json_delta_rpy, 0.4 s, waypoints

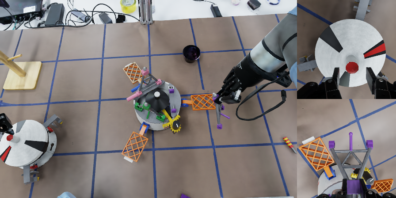R 424 -221 241, -11 36 -93, -90 35 24, 22. L 351 504 182, 0 0 -100, -51 86 0, 46. Camera 171 -8 803, 42 2 -91, -4 -100 -4

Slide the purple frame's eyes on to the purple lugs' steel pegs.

{"right": {"position": {"x": 73.0, "y": 98.5, "z": 47.7}, "rotation": {"roll": 27.4, "pitch": -20.4, "yaw": 10.3}, "grip": 0.00}, "left": {"grip": 0.52}}
